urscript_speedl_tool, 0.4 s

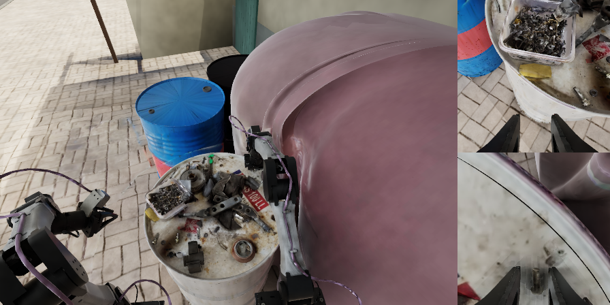R 106 818 684, -3 98 21, 100 1 7, 20. L -404 672 369, 50 67 54, 77 -6 -64, 23. Camera 834, -1 72 70, 100 2 0

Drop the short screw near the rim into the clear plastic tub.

speedl(in_tool([0.012, 0.001, -0.002, 0.00, 0.05, 0.00]), a=5) # right
rq_move(212) # right
speedl(in_tool([0.000, 0.000, 0.000, 0.00, 0.00, 0.00]), a=5) # left
rq_move(192) # left
